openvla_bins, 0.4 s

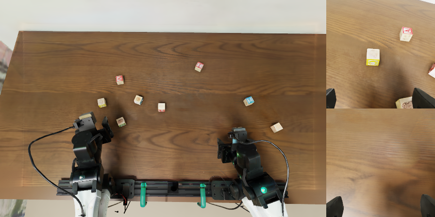R 252 123 812, -9 -46 88, 99 -10 5, 71. L -251 52 788, -15 -63 76, 97 -26 -2, 70. Camera 896, 0 -33 -94

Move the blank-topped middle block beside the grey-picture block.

94 109 130 116 129 128 196 120 97 149 89 133 129 195
